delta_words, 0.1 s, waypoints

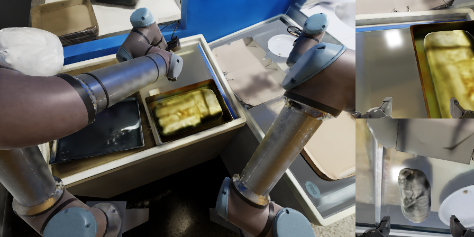R 692 607 716, 54 77 34, -53 0 84, 88. L -25 602 581, 31 94 10, 14 6 -99, 88. Camera 753, 0 88 48, 100 0 0

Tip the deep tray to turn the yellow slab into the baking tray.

R right 0 tipaway 0 close 1 L right 35 down 60 away 5 tipnear 5 ccw 8 tipright 2
